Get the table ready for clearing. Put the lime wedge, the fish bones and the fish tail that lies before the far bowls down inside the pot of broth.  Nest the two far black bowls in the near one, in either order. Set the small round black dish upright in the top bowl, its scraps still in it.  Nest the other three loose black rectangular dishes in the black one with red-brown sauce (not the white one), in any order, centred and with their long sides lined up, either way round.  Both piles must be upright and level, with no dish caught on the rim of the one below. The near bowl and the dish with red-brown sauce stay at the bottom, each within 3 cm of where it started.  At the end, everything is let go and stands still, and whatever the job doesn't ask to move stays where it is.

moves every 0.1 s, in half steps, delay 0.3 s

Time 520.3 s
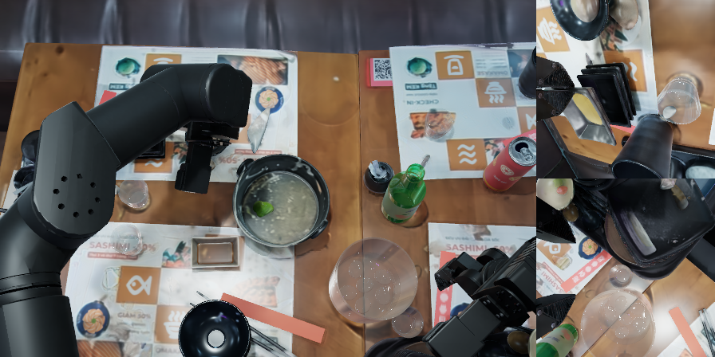C570 R570712281500600500434500575059e644647233 L452740365447579531416446495004e447644291

L494516501500502500497
L488538500500504498497
L483544494
L483538494
L492520497500500500514
L496508499500500502512
L498500502502500500510e492510497
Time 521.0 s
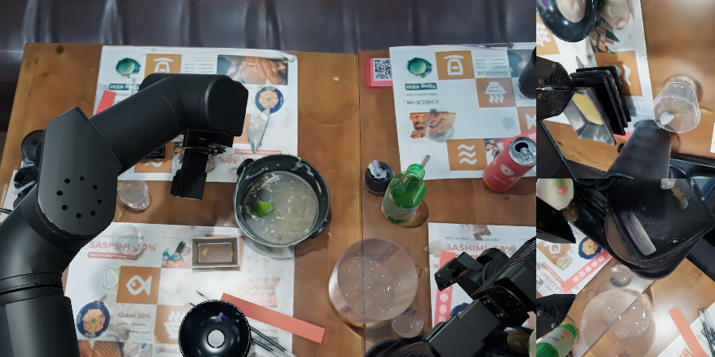C570 R570712281500600500434500575059e644647233 L450746365448579532416446497004e446646291

Le492508497
hold
hold
hold
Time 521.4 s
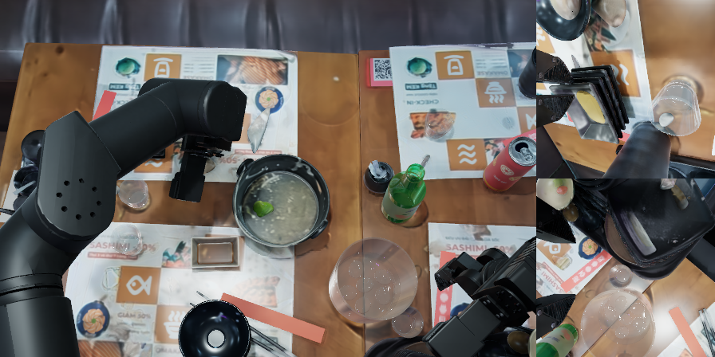C570 R570712281500600500434500575059e644647233 L449748365448579533416446497014e446648290

hold
hold
hold
hold
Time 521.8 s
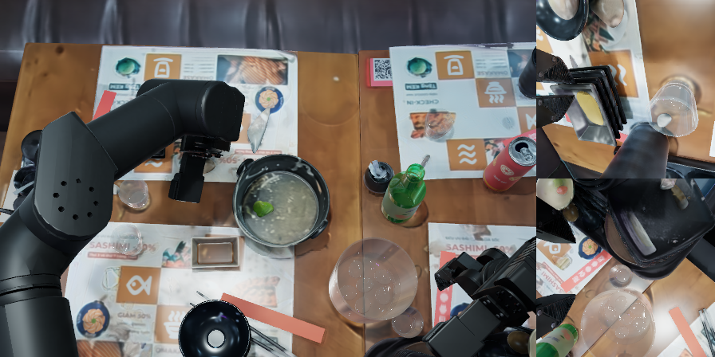C570 R570712281500600500434500575059e644647233 L449748364448579532416446497015e445648290

hold
L510484497
L521468493
L529464488506492483500
L526472482512486468500
L513484478518480455507
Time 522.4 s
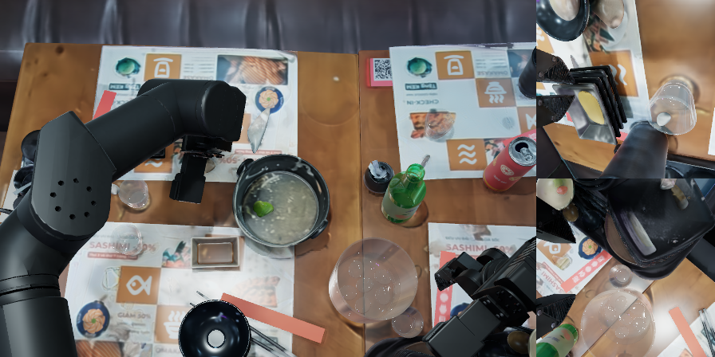C570 R570712281500600500434500575059e644647233 L450746364448579532416446497015e443647290

L515494478521476447507
L508498475518474445506
L510500474518476445500
L510502472520476445500
